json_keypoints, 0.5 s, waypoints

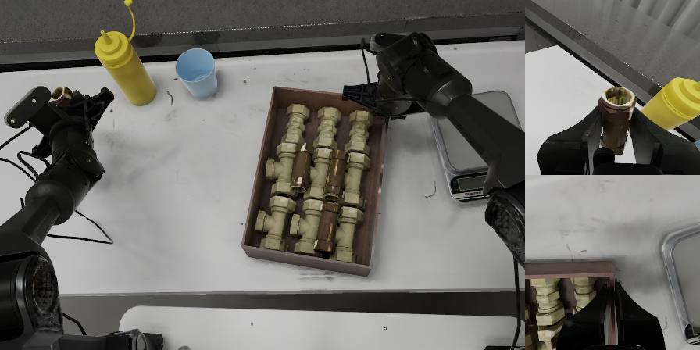R 413 -122 75, 17 -2 -98, -15 -99 0, 4. L 403 419 147, 78 40 -48, 55 -80 25, 28. Camera 4 1 845, 35 11 -93, 4 -99 -11
{"right": {"points": [392.0, -119.6, 192.7, 414.5, -110.6, 74.6, 410.9, -134.2, 74.5]}, "left": {"points": [308.5, 371.5, 203.6, 416.0, 400.2, 152.5, 389.3, 438.5, 140.6]}}

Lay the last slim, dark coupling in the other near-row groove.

{"right": {"points": [391.8, -119.4, 192.8, 414.3, -112.4, 74.7, 411.3, -132.2, 74.7]}, "left": {"points": [313.7, 236.3, 225.6, 402.4, 211.0, 148.1, 398.8, 229.2, 140.6]}}
